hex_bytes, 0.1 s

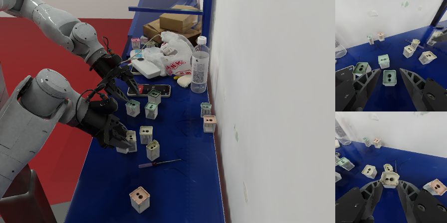R -111 556 585, 69 71 16, 21 1 -98, 31. L -122 569 819, 67 62 -42, -53 0 -85, 47. Camera 645, 0 61 79, 100 0 0

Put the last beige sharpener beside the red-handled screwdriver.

78180D8657FE7F17FABD388176A8CA8537DF7C2649
